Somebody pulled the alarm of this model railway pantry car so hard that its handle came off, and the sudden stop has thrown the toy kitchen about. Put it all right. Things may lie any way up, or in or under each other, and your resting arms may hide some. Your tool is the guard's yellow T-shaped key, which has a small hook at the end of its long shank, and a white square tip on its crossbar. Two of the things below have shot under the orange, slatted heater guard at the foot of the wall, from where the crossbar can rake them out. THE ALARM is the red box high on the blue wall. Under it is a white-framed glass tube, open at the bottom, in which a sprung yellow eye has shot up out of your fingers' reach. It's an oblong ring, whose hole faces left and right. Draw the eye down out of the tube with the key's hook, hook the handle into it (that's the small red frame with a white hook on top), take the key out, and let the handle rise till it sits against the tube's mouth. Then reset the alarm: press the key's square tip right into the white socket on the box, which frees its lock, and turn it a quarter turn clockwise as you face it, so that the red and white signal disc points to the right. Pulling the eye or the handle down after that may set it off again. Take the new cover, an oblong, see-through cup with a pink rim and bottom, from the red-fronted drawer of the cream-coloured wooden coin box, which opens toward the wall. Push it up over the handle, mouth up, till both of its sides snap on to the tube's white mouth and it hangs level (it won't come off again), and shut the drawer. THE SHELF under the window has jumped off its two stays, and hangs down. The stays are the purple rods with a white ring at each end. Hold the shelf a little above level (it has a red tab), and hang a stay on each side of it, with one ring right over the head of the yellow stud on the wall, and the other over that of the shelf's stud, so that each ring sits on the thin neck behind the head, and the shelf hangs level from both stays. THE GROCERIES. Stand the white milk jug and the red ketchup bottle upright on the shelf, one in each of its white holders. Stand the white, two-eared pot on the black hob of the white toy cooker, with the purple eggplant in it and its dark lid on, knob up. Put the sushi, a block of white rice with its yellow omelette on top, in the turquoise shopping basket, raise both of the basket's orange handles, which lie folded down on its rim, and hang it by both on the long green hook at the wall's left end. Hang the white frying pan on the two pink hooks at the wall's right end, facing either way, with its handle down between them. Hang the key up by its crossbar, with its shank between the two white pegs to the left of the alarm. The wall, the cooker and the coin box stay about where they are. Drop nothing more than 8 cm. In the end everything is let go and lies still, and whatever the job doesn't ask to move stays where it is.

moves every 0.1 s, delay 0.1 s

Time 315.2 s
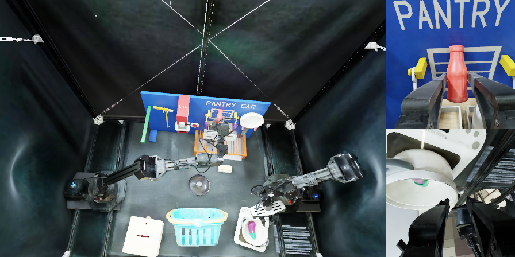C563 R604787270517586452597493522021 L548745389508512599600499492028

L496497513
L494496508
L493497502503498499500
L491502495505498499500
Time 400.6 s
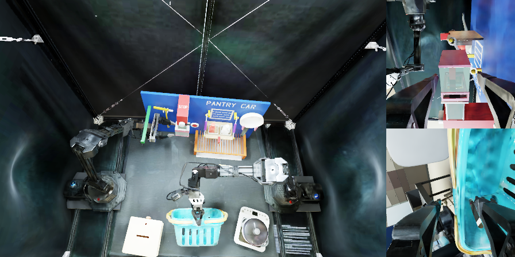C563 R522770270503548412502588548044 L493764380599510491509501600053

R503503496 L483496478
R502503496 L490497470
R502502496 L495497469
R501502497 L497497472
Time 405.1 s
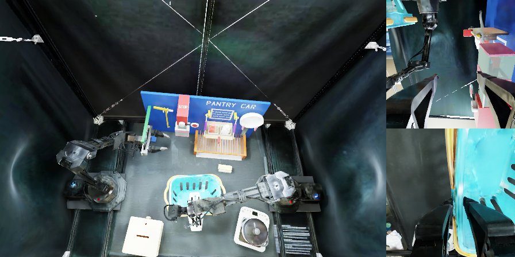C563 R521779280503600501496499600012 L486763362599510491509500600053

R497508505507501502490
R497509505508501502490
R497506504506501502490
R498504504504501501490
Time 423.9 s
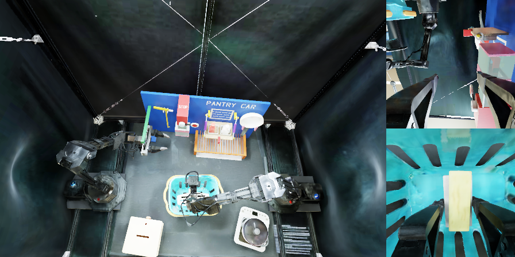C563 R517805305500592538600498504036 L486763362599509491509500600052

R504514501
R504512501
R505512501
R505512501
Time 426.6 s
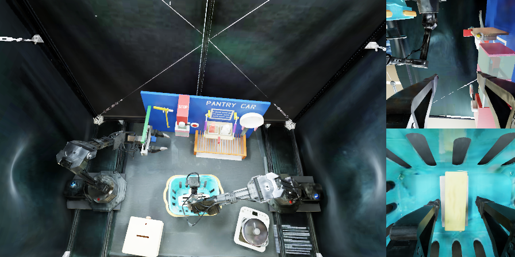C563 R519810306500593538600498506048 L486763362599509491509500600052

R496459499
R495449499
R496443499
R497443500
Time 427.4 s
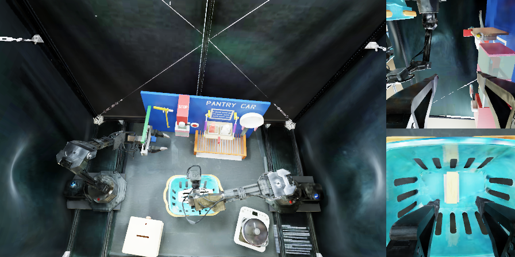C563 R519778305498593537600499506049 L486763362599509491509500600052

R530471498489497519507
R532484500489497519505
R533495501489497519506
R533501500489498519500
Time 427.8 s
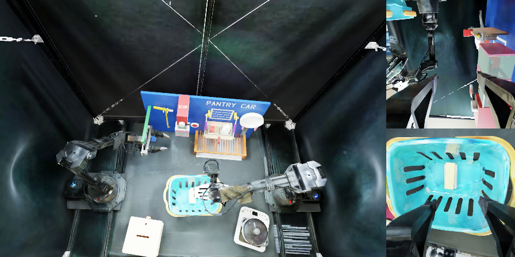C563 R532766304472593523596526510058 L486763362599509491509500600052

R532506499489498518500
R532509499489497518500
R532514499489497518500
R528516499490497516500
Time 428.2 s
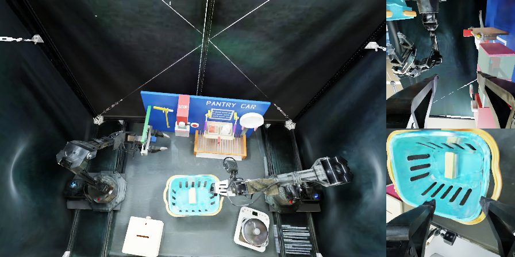C563 R543766304452587510588547508059 L486763362599509491509500600052

R519516500493498510500
R513518500495499507500
R510520500496499505500
R508519500496499504500
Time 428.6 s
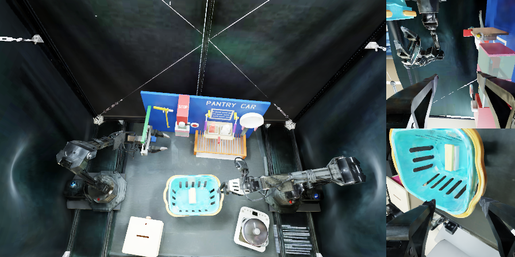C563 R551770304438578501578562506059 L486763362599509491509500600052

R507518501497499503500
R505516501497500502500
R503515500
R503515500498500500500
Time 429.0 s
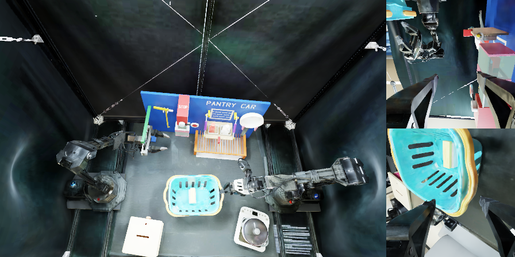C563 R554772304434575498575566504059 L486763362599509491509500600052

R503515501498500501500
R503515501498500501500
R501513501
R500510502
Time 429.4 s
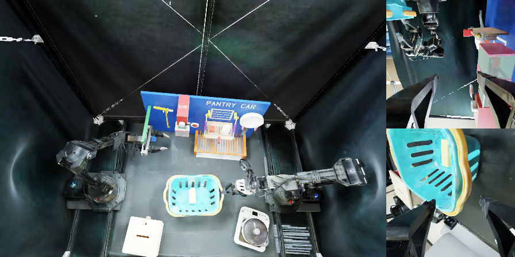C563 R556775303431572496572569503059 L486763362599509491509500600052

R498508501
R498508501
R498509502
R498509502
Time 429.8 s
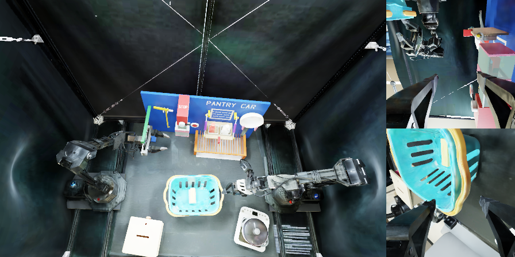C563 R556775304431572495572569503059 L486763362599509491509500600052

R498507501
R499505501
R499502500
hold
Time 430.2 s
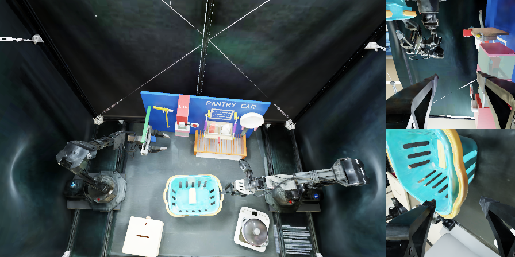C563 R555777304432574496574568503059 L486763362599509491509500600052

hold
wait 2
R492506500 L499502486506503502500
R484512500 L498504470513505505500
R486509500 L499504474511505504500
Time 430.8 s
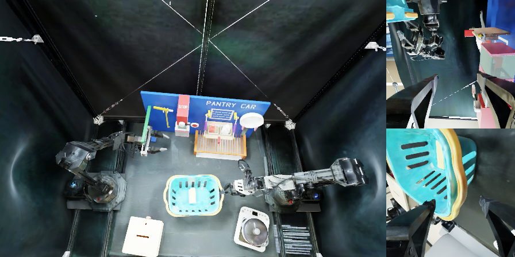C563 R554779304433574496574567503059 L485763359599511490510496599052

R487505499 L500505471513506504500
R486506499 L499507467515506506500
R489503499 L500505473511505505500
R490498499 L499506472512506505506
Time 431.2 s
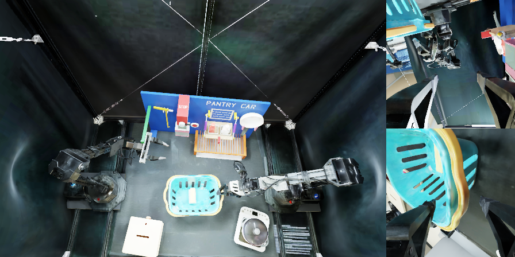C563 R551783304434575496575567503059 L485764348597519486518481597052

R489494499 L498507469516507506506
R489489499 L499508463519508507506
R490483499 L499509461519508507500
R491471499 L498509464519508507500
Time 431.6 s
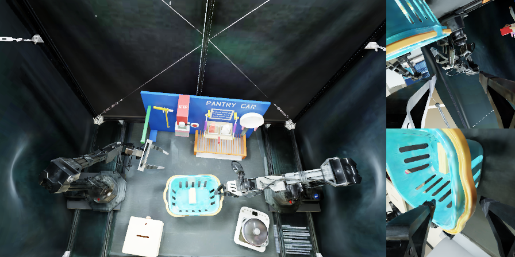C563 R548782304433574496574567503059 L485766335594530483528462588060

R490461499 L498509467519508507500
R492466499 L499507479513505505500
R488465500 L499508480513505506500
R484462499 L499508479515506507500
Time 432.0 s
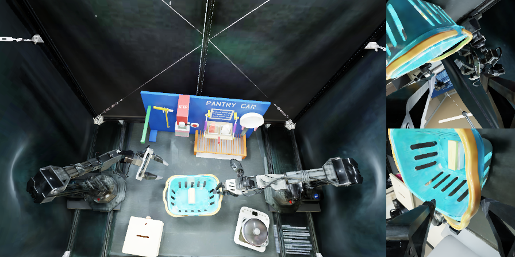C563 R545774303434575496575566503060 L484768326591538482537450578060

R486468500 L499507482512505505500
R480473499500501500500 L499507482513506505500
R472474499500501498500 L499508482516506507500
R464475498500500495500 L500509478519507508500
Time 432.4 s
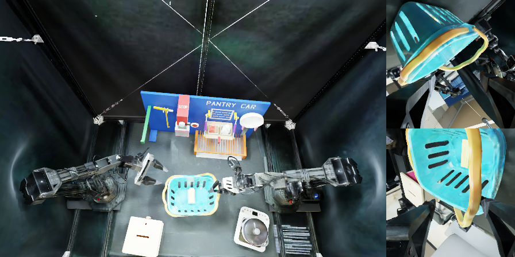C563 R538764303435576496576565503060 L483770318586548483547440565060

R461477498500500492500 L501508479520508507500
R473483498500500495500 L502504489515505504500
R477487499500500496500 L503501491516506503500
R476489499500500496500 L504501491518506504500
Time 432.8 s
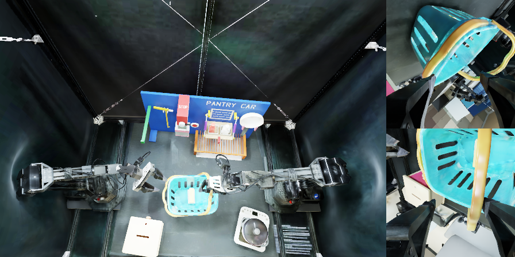C563 R527760303442581496581558503060 L481774311580558486556435551060

R481490499500500497500 L504500491515506503500
R483491499500500497500 L505499491517508503500
R483492499500500498500 L505500493518507503500
R487492500 L506498493516507502500
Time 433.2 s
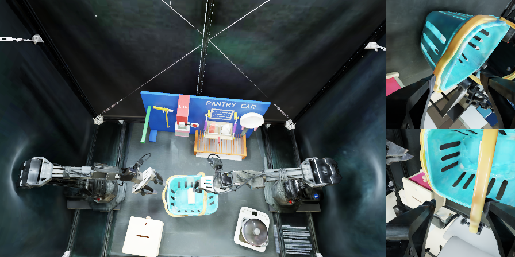C563 R521759302446584497584554503060 L481776307576565490563433540060

R489492500500500499500 L506498493517508501500
R490492500 L506498495517507502500
R490492499500500500500 L506499492516508502500
R493492499 L506498495512507501500
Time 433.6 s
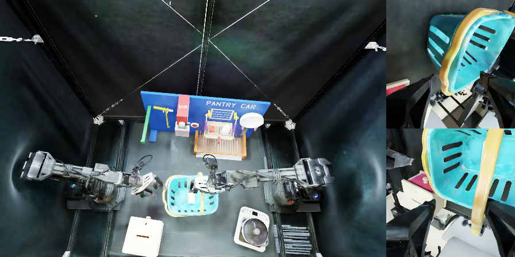C563 R517760302449586497586551503060 L480777304572570496568431523060

R493492499500500500500 L506498496511506501500
R493491499 L506498495511505502500
R492492499 L506499491512506502500
R492491499500500501500 L507498492512506502500
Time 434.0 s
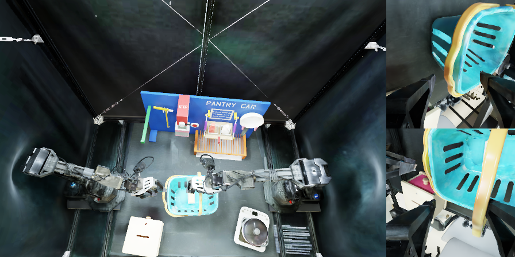C563 R515760302451587497587550503060 L480778303569572500571431514060

R495491499 L507497496508504501500
R498490499 L507496498505503499500
R499490499 L507496499503502499500
R499490499 L507496499
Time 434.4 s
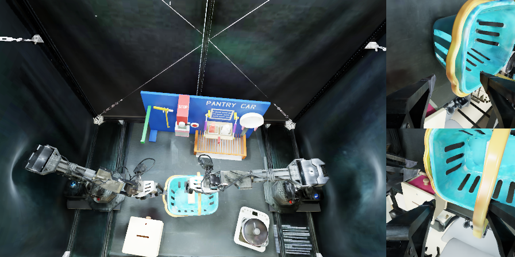C563 R514761302451587497587549503060 L480778302568573503573432506060

R499490499 L506496499
R499491499 L507495498
R500493500 L506496499
R500494500 L503498499
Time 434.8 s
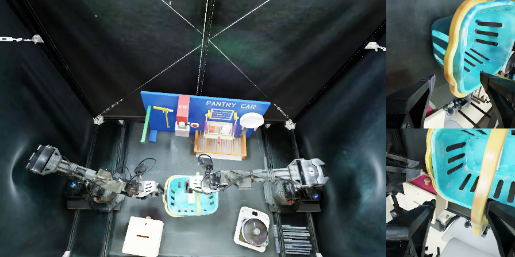C563 R514760302451587497587549504060 L481778302568573504573432505060

R500495500 L502499499
R500495500
R500495500
R500496500
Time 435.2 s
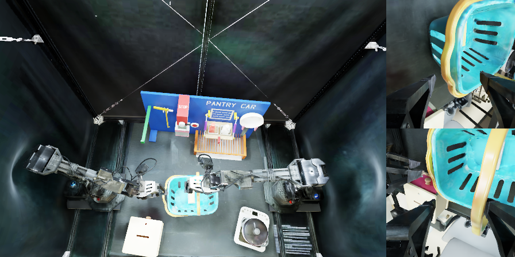C563 R514759302450587497587550504060 L481777302568573503573432504060

hold
hold
hold
hold
R508495500500499500500 L502505495493505499500
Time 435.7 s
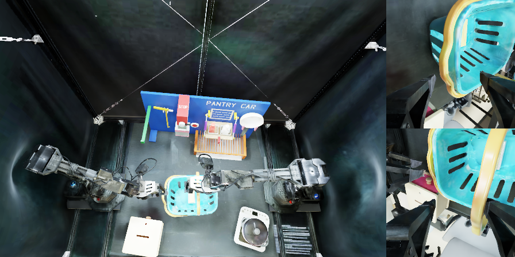C563 R514759302450587497587550504060 L481777301568573503573431504060

R516490501500498501500 L503510491489509500500
R515493501 L504510497489505500500
R520492503502497498500 L504512497489502500500
R526489504503495497500 L505515494490504501500
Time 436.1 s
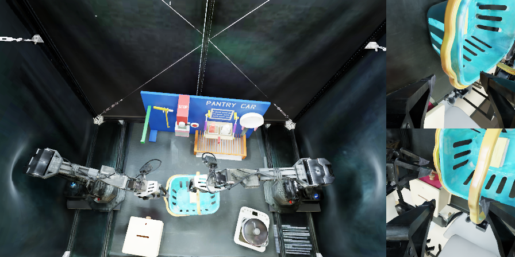C563 R517753302447585496585553505060 L483779298569571489572431500060

R523492503503496497500 L503512497493501501500
R527503506507492497500 L505512500494497502500
R533512508511487496500 L507513499497498501500
R539515510514484496500 L507506500
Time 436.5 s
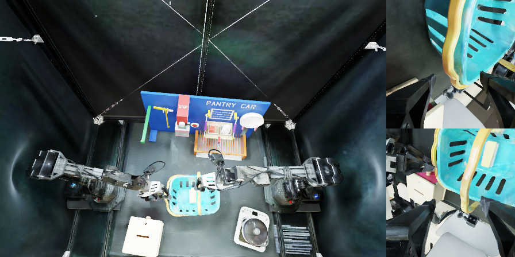C563 R527748304447585497583552519060 L486783296568571482572431503060

R540516511514484496500 L506495501
R540517511514484496500 L506480502
R540517511515484496500 L506470502
R539517511515484496500 L510463503
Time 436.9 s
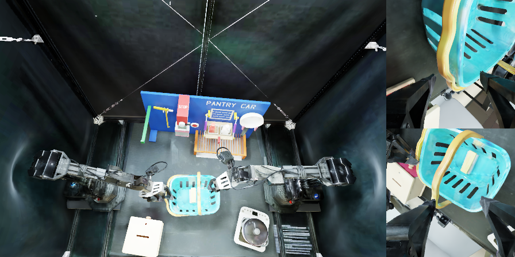C563 R539748307448585501578547541060 L488780296567571481573432504060

R537517510514484495500 L513461503
R526517507509490495500 L511471504
R526517508509490495500 L515472505
R531518508511487495500 L521470505
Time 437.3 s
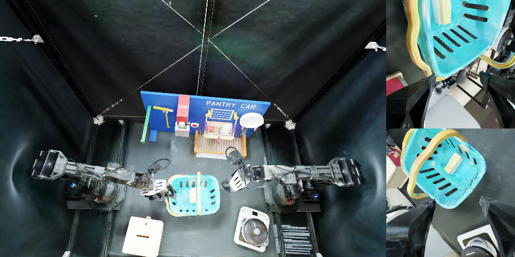C563 R551749310447585505568539562060 L493768296567571481573432503060

R525517507509490495500 L518477505
R525517507509490495500 L523482504500499502500
R530518508511488494500 L530484504500499504500
R524518507509491495500 L525487504499499503500
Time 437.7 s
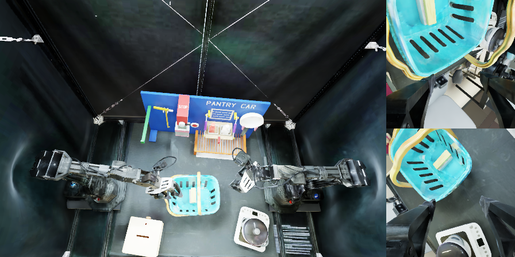C563 R560750312446584508559531575060 L500762296566573481574433503060

R526518507510490495500 L526489505499499503500
R531519508512486494500 L530489505499498503500
R537518509513484494500 L530490504500499503500
R535519510512486494500 L524493504
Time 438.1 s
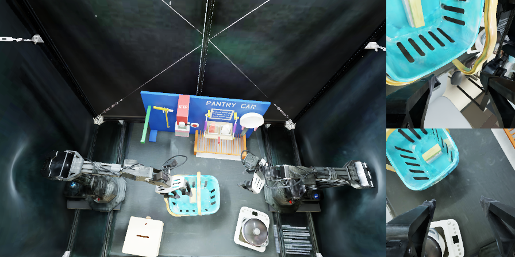C563 R571751316444582512543517589060 L511759296562576481578437503060

R525518507509491494500 L516494504
R520518505507493494500 L511495504499498500500
R518517504506492494500 L508495504
R516517504506493494500 L507496504
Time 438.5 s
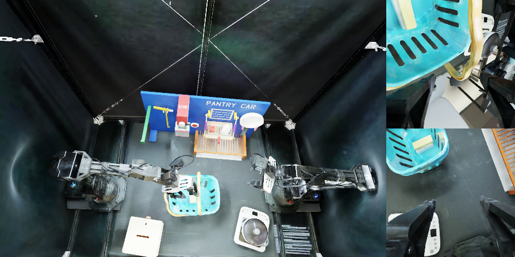C563 R580752318442580514532507594060 L516759296561577481579439503060

R513517503504495494500 L506496505500499500500
R510517502503495494500 L505495504
R508516501502497494500 L503494504
R504516501500499493500 L504495504
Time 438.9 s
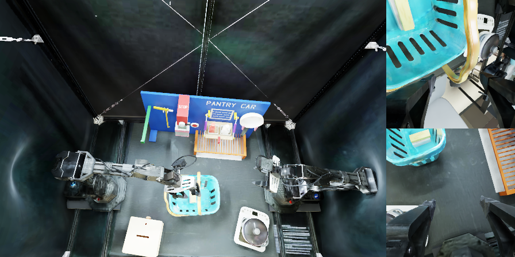C563 R584752319441579515527501596060 L518759296560578481579439503060

R501516499500499493500 L507496504
R500515499499499494500 L508496504499499500500
R499515499499499494500 L508495504
R499515499499500494500 L504494504
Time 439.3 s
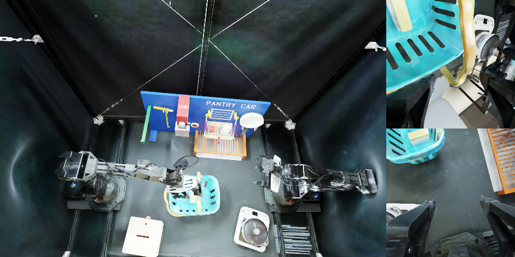C563 R585752319442580515526501597060 L520760296559578481580440503060

R499515500499500494500 L502494504
R499512499499500495500 L500494504
R499507499 L500494504
R500503500 L500494504
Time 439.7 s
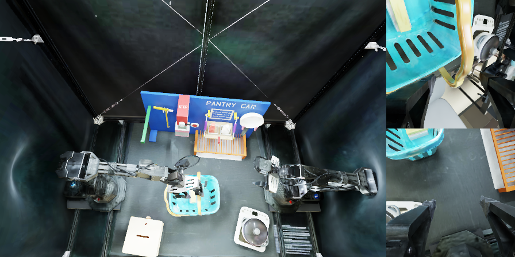C563 R585755319445582515526500597060 L521760296559578481580440503060

L500494504
L500494503
L499494502
L499495501
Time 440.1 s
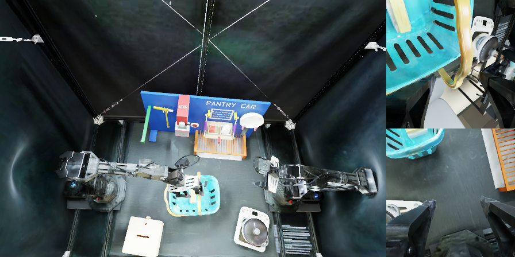C563 R585756319446583515526500597060 L521759297559578481580440504060

L499497500
L500498500
hold
hold
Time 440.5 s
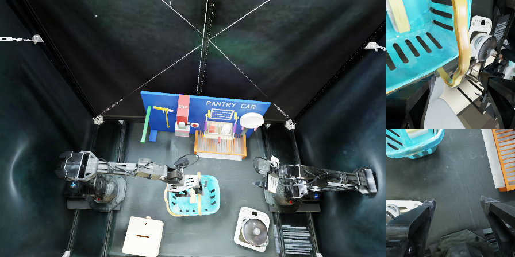C563 R585756319446583515526500596060 L521758297560578481580440504060

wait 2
L503500500
L506501501
L508501501
L509504501
L509506502
